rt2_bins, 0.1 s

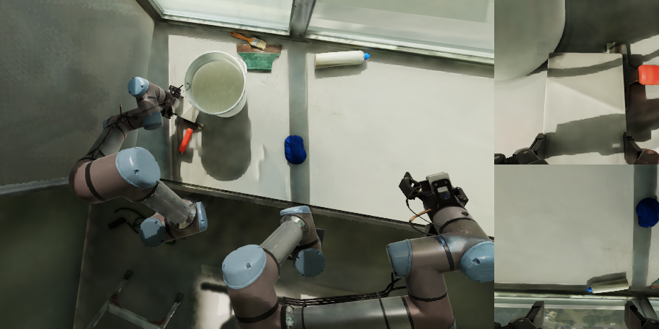R 383 -528 546, 49 0 -87, -1 100 0, 88. L 529 379 46, -4 -20 -98, -98 22 0, 82. Camera 384 -91 1387, -6 7 -100, 16 -98 -8

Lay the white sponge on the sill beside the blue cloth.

0 128 128 128 128 128 128 0 121 132 147 136 126 128 132
